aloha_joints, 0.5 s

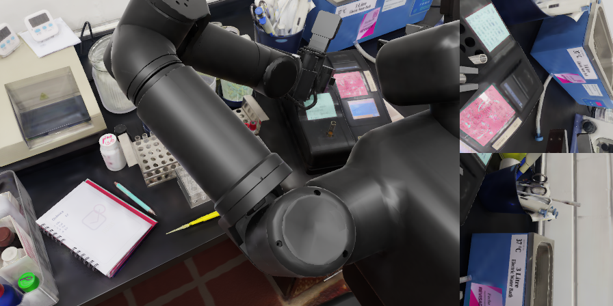R joints 0 -11 -28 -145 -5 68 38, 461 -332 174, 93 24 -27, 25 -97 -1, 107. L joints 62 160 51 -119 115 -5 27, 427 -127 136, 47 -67 -57, -82 -57 0, 12. Camera -143 362 714, 58 -25 -77, -39 -92 0
[1.091, 2.786, 0.891, -2.079, 2.006, -0.096, 0.476, 0.11, 0.004, -0.188, -0.485, -2.533, -0.092, 1.194, 0.670, 1.00]

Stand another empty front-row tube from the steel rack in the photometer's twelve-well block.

[1.004, 2.674, 0.888, -2.179, 2.021, -0.050, 0.456, 0.20, 0.004, -0.188, -0.485, -2.533, -0.092, 1.194, 0.670, 1.00]
